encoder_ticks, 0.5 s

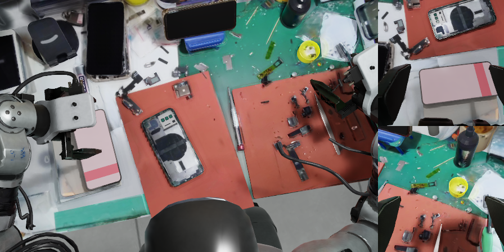R joints -30 -45 -29 -21 -9 77 79, 306 -259 140, 70 37 -62, 42 -91 -7, 82. L joints -55 74 -21 -5 -21 32 -91, 266 161 129, -1 -59 -81, -100 0 1, 82. Camera 110 18 910, 17 -2 -99, -13 -99 0
1710,1541,1719,1804,1949,2927,2952,82,1427,2889,1805,1995,1814,2410,1014,82

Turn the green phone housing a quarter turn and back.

1710,1541,1719,1804,1949,2927,2952,82,1213,2832,1509,2036,1816,2237,1002,82
